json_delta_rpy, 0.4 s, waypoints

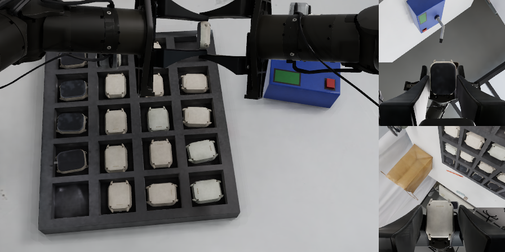R 356 -56 228, 31 85 -42, -82 2 -57, 48. L 348 -34 240, 19 -93 -30, 82 -1 57, 37. Camera -10 0 724, 41 -5 -91, -1 -100 5

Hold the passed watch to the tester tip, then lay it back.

{"right": {"position": {"x": -0.5, "y": -0.2, "z": 0.6}, "rotation": {"roll": -0.3, "pitch": 0.0, "yaw": -0.2}, "grip": 0.28}, "left": {"position": {"x": 0.6, "y": -1.1, "z": 0.9}, "rotation": {"roll": -0.3, "pitch": 0.5, "yaw": 0.0}, "grip": 0.26}}
